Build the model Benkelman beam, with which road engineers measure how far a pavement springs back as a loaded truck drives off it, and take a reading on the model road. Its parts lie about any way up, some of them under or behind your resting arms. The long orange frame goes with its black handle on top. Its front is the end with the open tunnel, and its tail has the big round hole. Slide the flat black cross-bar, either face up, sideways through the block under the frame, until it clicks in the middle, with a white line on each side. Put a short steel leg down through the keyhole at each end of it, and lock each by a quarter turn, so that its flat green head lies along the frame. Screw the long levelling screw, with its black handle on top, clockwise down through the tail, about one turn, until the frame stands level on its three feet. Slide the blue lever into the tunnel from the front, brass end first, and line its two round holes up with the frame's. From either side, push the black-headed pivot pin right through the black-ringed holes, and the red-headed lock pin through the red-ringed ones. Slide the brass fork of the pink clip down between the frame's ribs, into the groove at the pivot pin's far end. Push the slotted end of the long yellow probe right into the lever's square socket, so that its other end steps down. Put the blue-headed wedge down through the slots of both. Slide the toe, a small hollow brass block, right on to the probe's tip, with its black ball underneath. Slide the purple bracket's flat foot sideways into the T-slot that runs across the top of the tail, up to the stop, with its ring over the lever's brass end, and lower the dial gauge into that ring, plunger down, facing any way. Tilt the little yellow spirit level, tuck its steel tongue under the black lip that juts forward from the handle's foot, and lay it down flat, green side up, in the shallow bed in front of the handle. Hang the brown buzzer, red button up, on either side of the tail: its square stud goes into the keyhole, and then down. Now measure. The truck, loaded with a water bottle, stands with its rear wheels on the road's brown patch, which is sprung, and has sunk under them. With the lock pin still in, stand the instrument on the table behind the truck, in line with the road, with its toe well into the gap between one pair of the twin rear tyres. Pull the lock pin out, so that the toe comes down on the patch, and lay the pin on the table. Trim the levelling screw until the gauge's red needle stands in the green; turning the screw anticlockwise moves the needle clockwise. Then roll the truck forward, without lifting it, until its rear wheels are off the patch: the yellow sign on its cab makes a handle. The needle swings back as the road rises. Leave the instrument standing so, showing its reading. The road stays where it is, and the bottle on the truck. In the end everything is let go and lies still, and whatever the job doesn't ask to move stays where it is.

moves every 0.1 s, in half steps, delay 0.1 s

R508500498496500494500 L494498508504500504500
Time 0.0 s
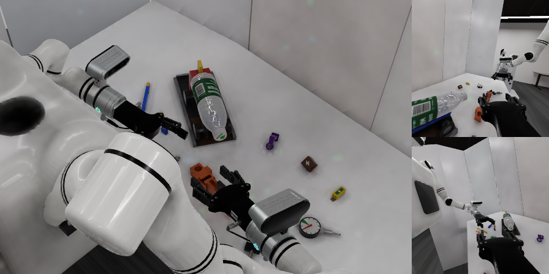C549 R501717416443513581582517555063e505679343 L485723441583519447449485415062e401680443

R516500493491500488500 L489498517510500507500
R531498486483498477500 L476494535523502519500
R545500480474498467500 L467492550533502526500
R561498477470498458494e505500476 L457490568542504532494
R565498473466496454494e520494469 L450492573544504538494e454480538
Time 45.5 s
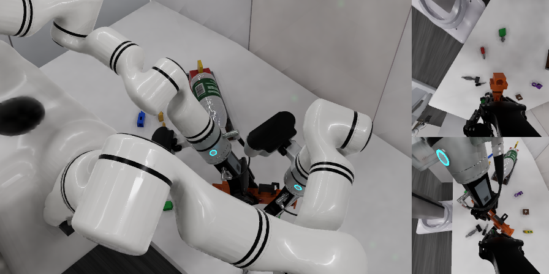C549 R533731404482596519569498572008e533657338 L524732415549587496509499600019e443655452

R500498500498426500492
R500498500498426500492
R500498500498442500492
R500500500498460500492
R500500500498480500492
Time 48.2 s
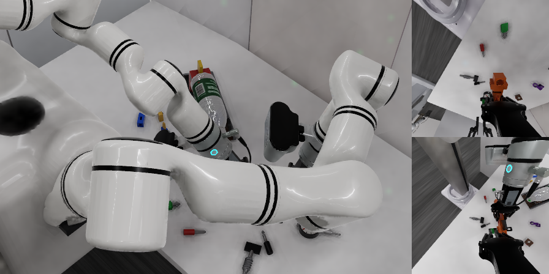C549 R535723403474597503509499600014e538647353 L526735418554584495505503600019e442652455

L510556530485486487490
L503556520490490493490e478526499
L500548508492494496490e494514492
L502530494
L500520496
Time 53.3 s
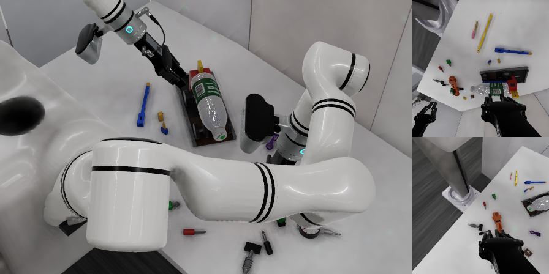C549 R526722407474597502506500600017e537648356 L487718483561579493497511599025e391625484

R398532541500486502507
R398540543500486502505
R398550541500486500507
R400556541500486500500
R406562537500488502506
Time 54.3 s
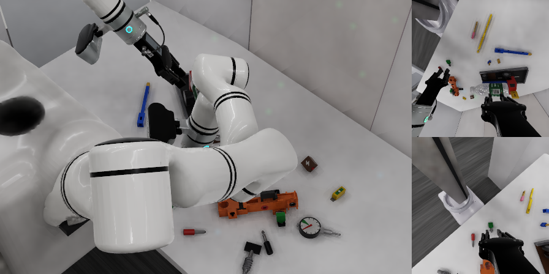C549 R485744424474596496488501599033e516660375 L487718483561579493496511599025e390626484

hold
hold
hold
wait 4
R498510500
R496520498
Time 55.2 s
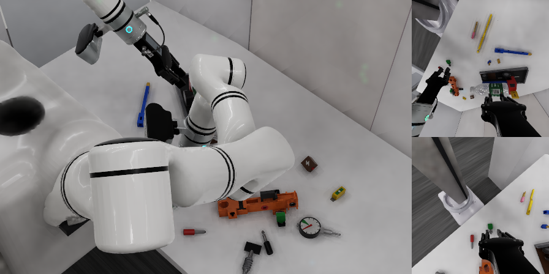C549 R484745424474596496487500599033e515661376 L487718483560579493496511599025e390626484

R490532497500500500496
R488540497
R488536499e494498506
R490530499e498494508
R496516502
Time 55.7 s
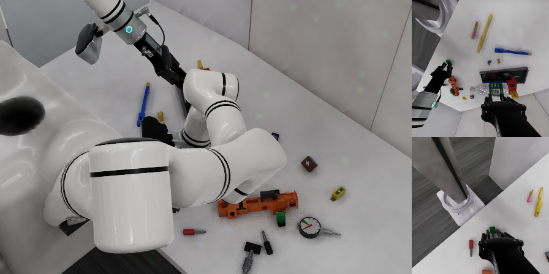C549 R481753424474596496486500599029e512662376 L487718483560579493496511599025e390626484

R500510500
R496506500500500500495
R498504500500500500495
R500502500500500500491e508488506
R500502500500500500494e510486507
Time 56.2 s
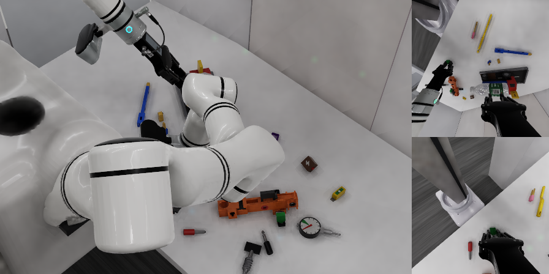C549 R481755424474597496486500599024e512662377 L487718483560579493496511599025e390626484

R502502502500502500477
R500500500500500500480
R500500500500500500483
R500500500500500500483
R500500500500502500483
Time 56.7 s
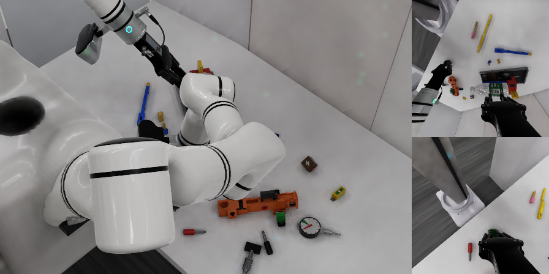C549 R480754423474596496485500599017e513661377 L487718483560579493496511599025e390626484

hold
hold
hold
hold
R506492500500500494490
R508482502501500486490
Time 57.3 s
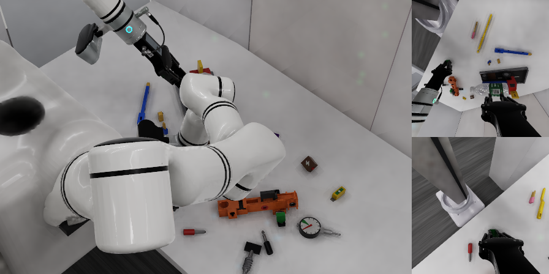C549 R480754423474597496486500599017e513661377 L487718483560579493496511599025e390626484

R514464503503500474514
R520450503504500464513
R518456503504498468515e507466528
R514470503503496478506e505466526
R512484503501498490500
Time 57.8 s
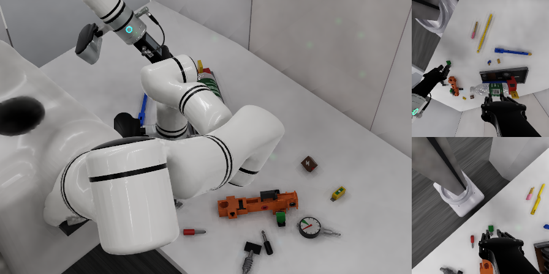C549 R482746424497600499488501599031e513657381 L487718483560579493496511599025e390626484

R504494502
R504500500
hold
hold
hold
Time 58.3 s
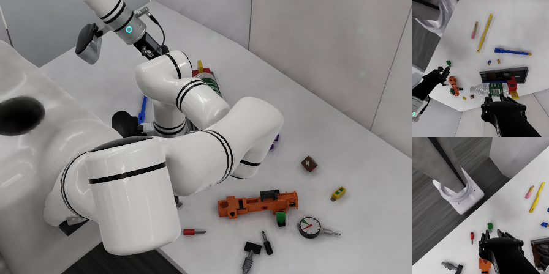C549 R483745424499600499488501599033e514655382 L487718483560579493496511599025e390626484

hold
R504508498
R506518498500502498500
R506532500500504500496
R502542500
R502540500e496502500
R496532500e496498504
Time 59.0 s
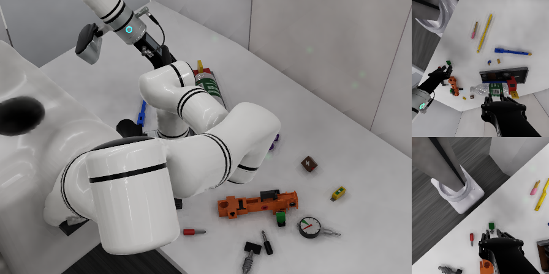C549 R485751424500600499489501599030e513657381 L487718483560579493496511599025e390626484

R496518504
R498512502
R496508500502500500495
R496506498502500500495
R496504500500500500491e504486508
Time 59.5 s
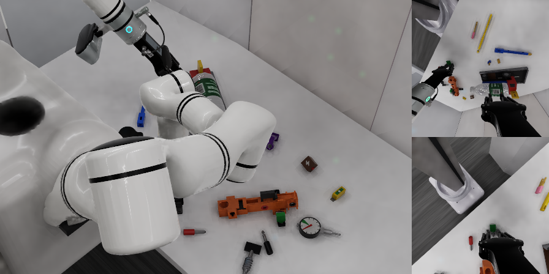C549 R485755424500600499489501599027e512657382 L487718483560579493496511599025e390626484

R498502502500500500493e505482512
R498500504500500502477
R500500502500502500480
R502500502502502500483
R500502498500500500483
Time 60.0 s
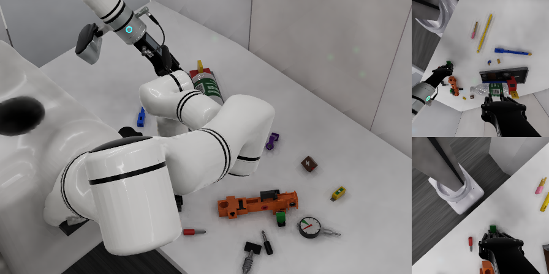C549 R485755424500600499489501599017e513655383 L487718483560579493496511599025e390626484

R500502500500500500483
hold
hold
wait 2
R500492500 L496500494496498500500
R500484500 L491498490492496500500
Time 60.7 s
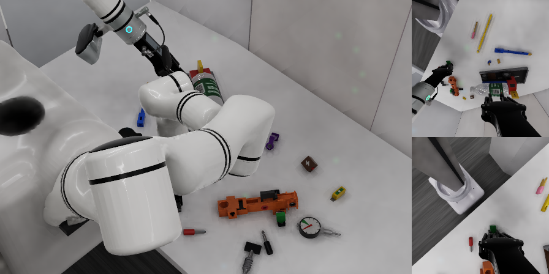C549 R484755424500600499489501599017e513655383 L487718483561579493496512599025e390626483

R502468502500502500490 L481498479482492501500
R502456504502504502490 L472498471472488501500
R501454518513520509490 L464500464466486504500
R502460530521536517490 L462500466466484504500
R502470544529548527490 L462498464466484504500
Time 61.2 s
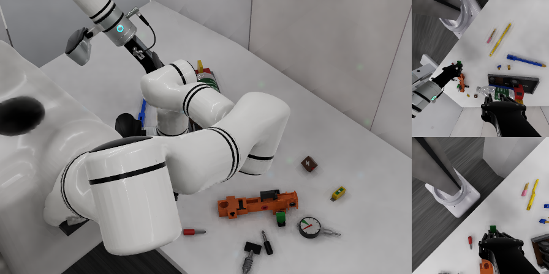C549 R483747427495600506499494600017e518653380 L481718476561577482487532594025e384628482

R499474552534556532490e548528415 L462500466466484506500
R499478552532558538490 L462498466466484508500
R497476552532556542490 L462498464464484508500
R499478550529556549490 L464498466466484508500e473520487
R496478548525552553490 L464498466466486508500
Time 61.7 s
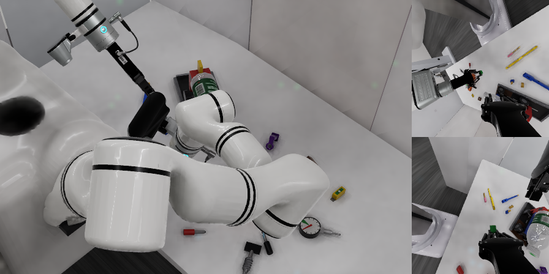C549 R480739441474587542551476583017e526661360 L472717467560573467473557577025e378632480

R496478546521548555490 L478508463472490507500
R492478546521544557490e455548440 L492518466478492507500
R492484536514532543490e460538460 L509520472488496503500
R493492520508522530490 L515522481
R493492510505510514490 L512512491
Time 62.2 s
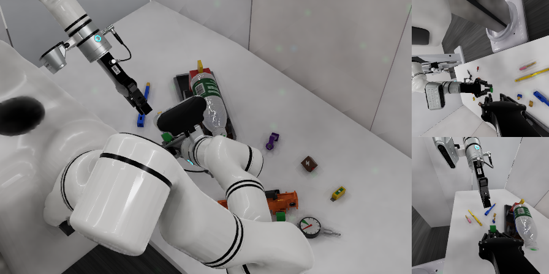C549 R480734452462564567583492555017e519671344 L469720459559569458464569563025e376636478

R496498502500504506490 L504504498
hold
hold
hold
hold
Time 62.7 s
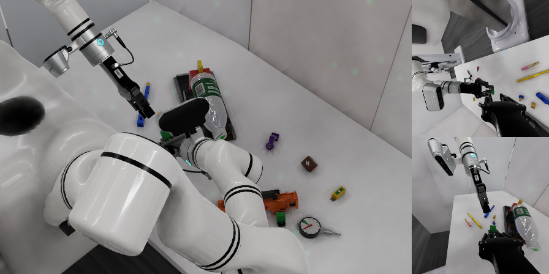C549 R479734453461562568585496553017e517673343 L470721458560569458465569563025e377638478

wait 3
L506508498
L512514493
L521522485500500500494
L527528483500500500494
L523524483
L519520485
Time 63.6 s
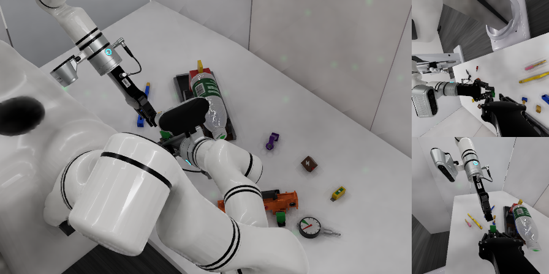C549 R479734453461561568585496553017e517673343 L474725457559569459464569563020e380641478

L513514489
L510508493
L506504498500500500495
L502504498500500500495
L502502498500500500492
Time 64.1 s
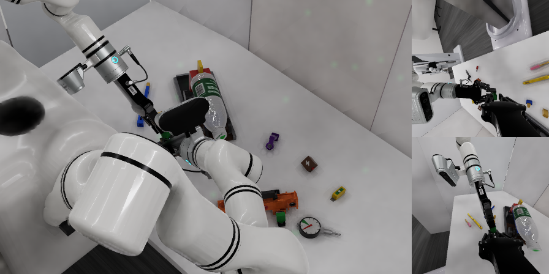C549 R479734453461561568585496553017e517673343 L477728454559569458464569563016e383644478

L502502500500500500494
L500502500500500500487
L500500500500500500490
L500500498500500500492
L500500498500500500492
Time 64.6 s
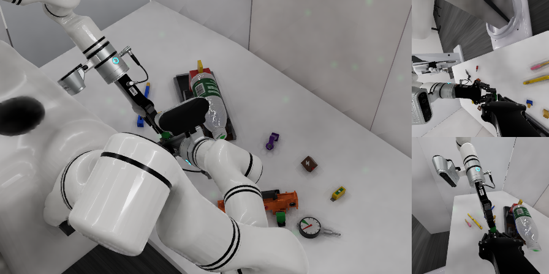C549 R479734453461561568585496553017e517673343 L477729454559569459464569563008e383644478

L500500500500500500492
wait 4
R502500500500500500514
hold
R502498500500500500505
hold
R504496494
R507492490
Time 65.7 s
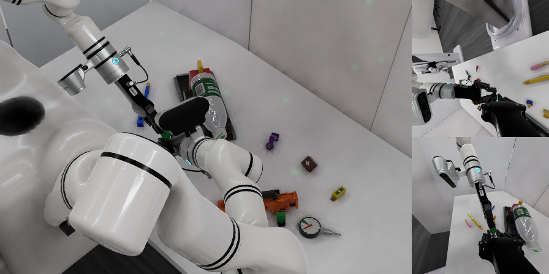C549 R479733453460561568585496553024e518672343 L477729454559569459464569563008e383644478

R515486479
R521478471
R521482473
R517488479
R513498483494508500500 L495484518512504499492
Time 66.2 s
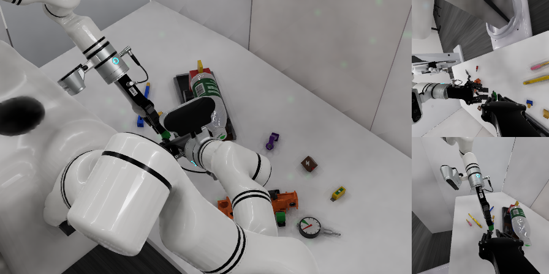C549 R482729448460561569585495553024e520671338 L477729454559569459464569563008e383643478

R515504487488516503500 L488468537524508497492
R525510483476532501500 L481448565542516496492
R535510478466548504500 L476436581552520497492
R541512476464562502500 L477426591556520497492
R548516469460572502500 L473428592554522499492
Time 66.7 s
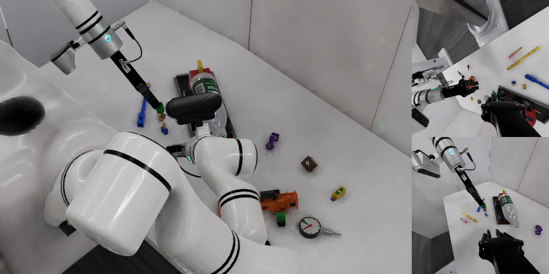C549 R489730443478574564597508524024e515674338 L473718466557578474475547585008e380629481

R544512470462576500505 L476442575544518502492
R543508474468578498505 L483452557534514502492
R539506474476580495505e450504581 L491474526518508503492
R539510472480582493500e501478590 L499492510506502502492e496500498
R545510472483580485500 Le494512500
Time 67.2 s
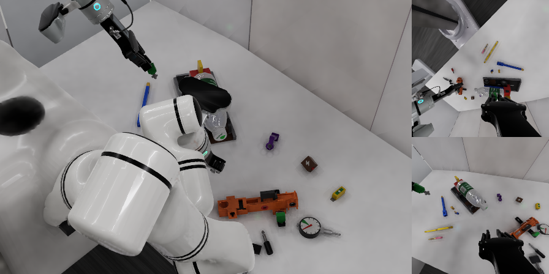C549 R502735434518590539586505448029e501678355 L469706481554584491486520597008e377613480

R553506473487580477500 L498504496
R549504475495578472500e512434610
R547502476498576470500
R551506477500566470505
R547510482501558472505e465404602
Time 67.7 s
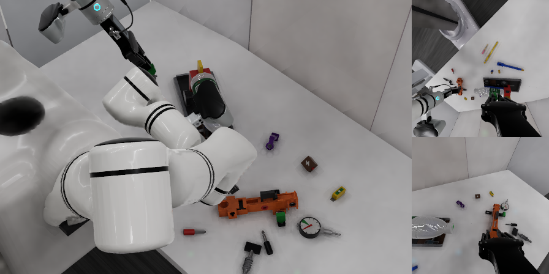C549 R515738425553585504524490403030e503665380 L469707480554584491486520597008e377614480

R530516494501530484500e473436563
R525512511502506494500
R510514501
R502508498
R496504498
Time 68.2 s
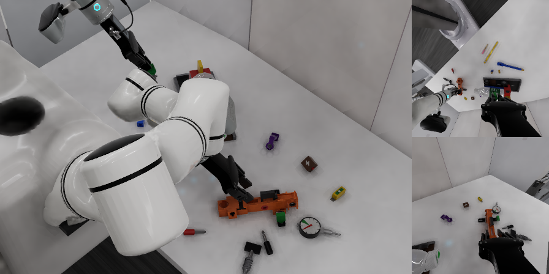C549 R522741423561579493503488401034e499654391 L469707480554584491486520597008e377614480

hold
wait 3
R504510498
R508518496502498500500
R518526493504496500495
R526532493504496500495
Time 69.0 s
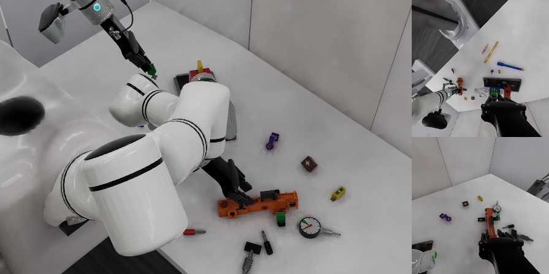C549 R523744423561579494505489401033e500655390 L469707480554584491486520597008e377614480

R530528494
R524524497
R516516499
R506510500
R504504502500500500495
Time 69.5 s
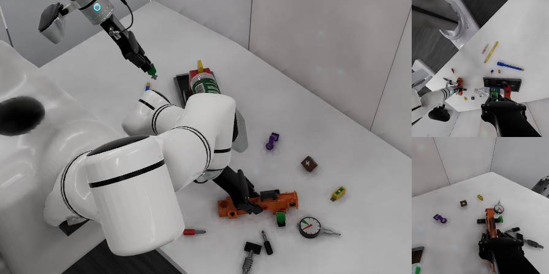C549 R528750422561579496505491401030e502658387 L469707480554584491486520597008e377614480

R502502502500500500495
R502502500500498500491
R502502500500498500494
R504500502500500500477e502494506
R506498502500500500480
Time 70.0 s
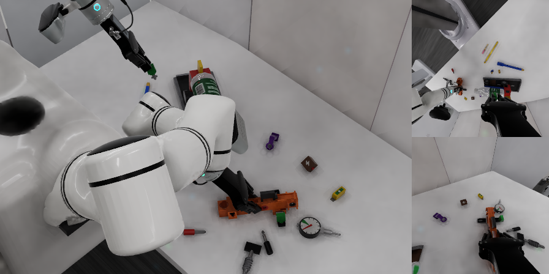C549 R528751422561579496506491401020e501658387 L469707480554584491486520597008e377614480

R504498502500500500482
R504498502500500498482
R504498502500500498482
hold
hold
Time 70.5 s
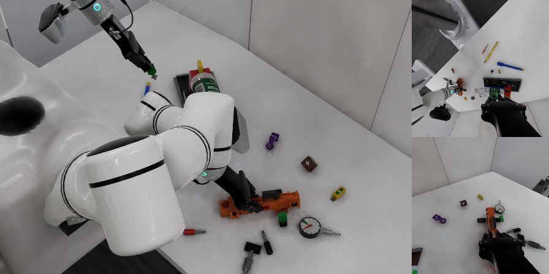C549 R528751422561579496506491401019e502657387 L469707480554584491486520597008e377614480

hold
hold
R500492500
R500482500
R502458502500498500490 L502500498
R502440506498496500490 L504502498
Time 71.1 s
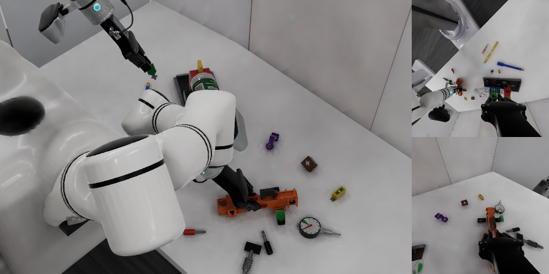C549 R527749422560580497508490401019e503656388 L469707480554584491486520597008e377614480

R493420522494480498490 L506504498
R480406537492466498490 L508504498
R468404548490454501490 L508502498
R467404554488450501490 L506502498
R463416556488448501490 L506504498
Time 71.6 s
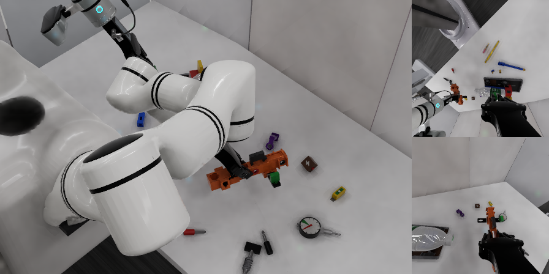C549 R520728430559581508536483408019e509645392 L470707479554584490486520597008e378615481

R463426558488448501490 L506504498
R461444554488448501490 L508504498
R459452558490448501490 L508504498
R457462556488448503490 L508502498
R457466558488448503490 L508502498
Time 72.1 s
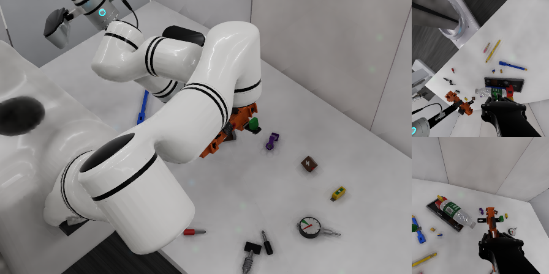C549 R509713444549583524575473440019e511632395 L472708479554584490486520597008e379616481

R457478556488450503490 L506504498
R457486556488450503490 L506504498
R455500556488448503490e498502500 L506504498
R455510556488448505490e494510502 L508502498
R454528548486452505490 L510510497
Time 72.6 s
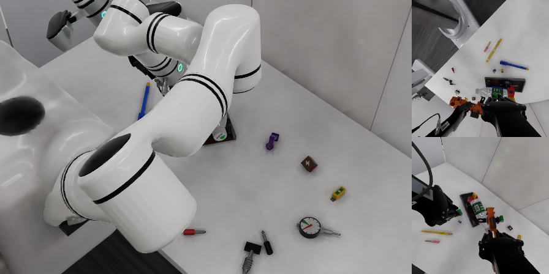C549 R497710458533588534594469488019e510627397 L473709478554584490486520597008e381616482

R454534546488454505490 L512518495
R462526534492468504490 L510522497
R475518521494480502490 L510520497
R487508511498490502490 L506512500
R492502504 L502504502
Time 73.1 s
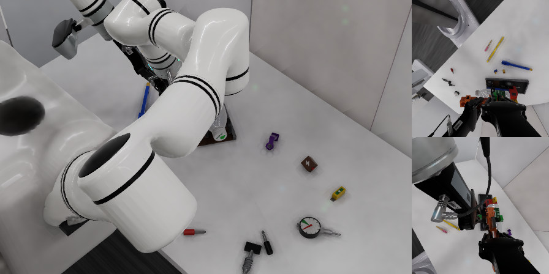C549 R490716467521591535594471520019e507629398 L475714476554584490486520597008e383619482

L502500504
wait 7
L500500502
hold
L500502502
L500504502500498502492
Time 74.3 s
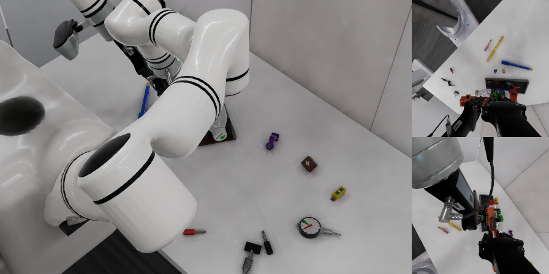C549 R489716467520592535594472520019e507629398 L475714477554584491486520597008e383619482

L500506502
L502508500
L502510498
L504512498
L504512498
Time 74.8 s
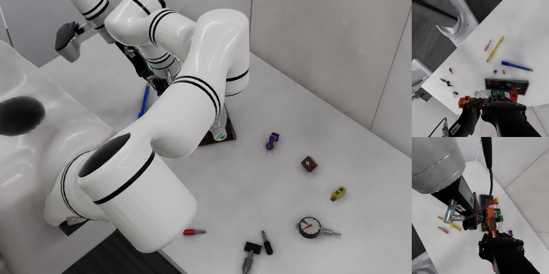C549 R489716467520592535594472520019e507629398 L476716477553584491485520597008e385620483

L504512498
L504510498
L504512498
L504512498
L504512498
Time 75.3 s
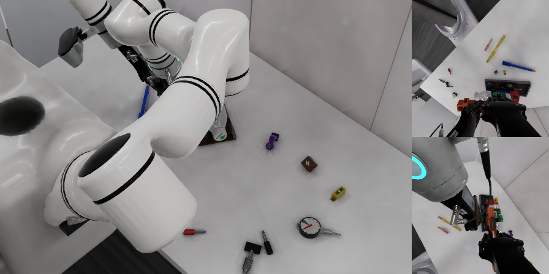C549 R489716467520592535594472520019e507629398 L477719477553584491485520597008e386623483

L502506500510530495492
L500502502520562491492
L498502500518566491492
L498504496516566491492
L498504496518568491492
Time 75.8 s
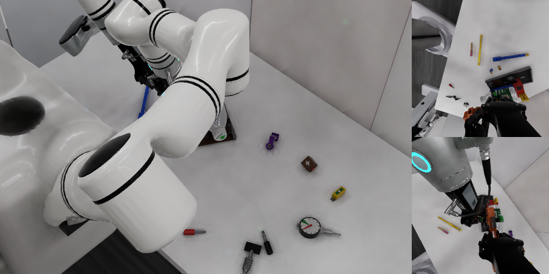C549 R489716468520591535594472520019e507629398 L477719477553583482523506597008e386629482

L500502496517570489492
L500502498520572491492e546534498
L502502498520570491492
L502502496522572491492
L502502496522572491492
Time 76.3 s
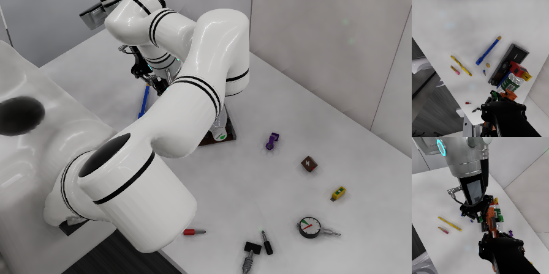C549 R489716468519592535594472520019e507629398 L478720478542584465581482556008e397637482

L502500498516554493492
L502500498512538495492
L500500498506520498492
hold
hold
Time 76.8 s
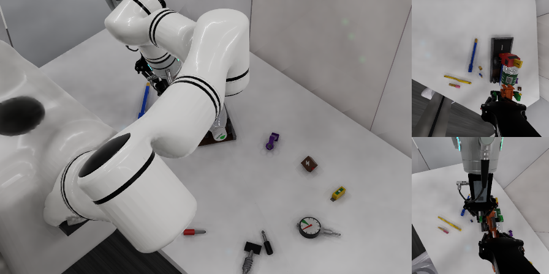C549 R489716467520592535594472520019e507629398 L478720478533586461594473520008e408637482

hold
hold
L498500498500500500514
hold
L498500502
L498498504500500500495
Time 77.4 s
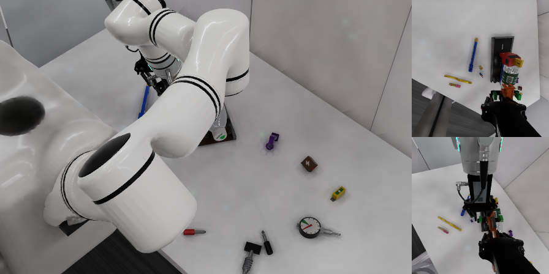C549 R489716467520592535594472520019e507629398 L478720477533586460594473520020e407637482

L498492504500500500493
L498486504500500500495
L493474510
L489462517
Re496490504 L489466517
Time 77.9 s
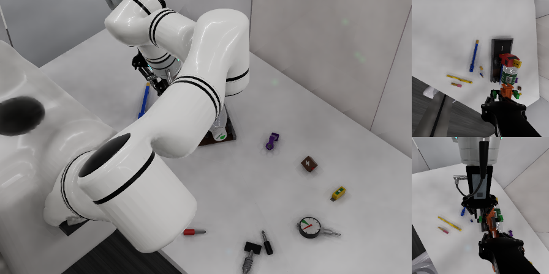C549 R489716467520592535594472520019e507629398 L476716479532586460594474520014e407635482

Re496488504 L493476512
R498504494500496502490 L496488506
R495512488502492506490 L500494502
R489530473505480512490
R484540463507472518490
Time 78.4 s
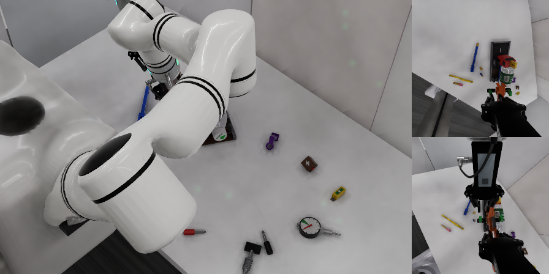C549 R487717466516592537594474524019e509629397 L475713481532586461594474520014e406633483

R484550453507466522490
R484552453507466524490
R483554449507466524490
R477552447507466526490
R477554445505468526490e536546428
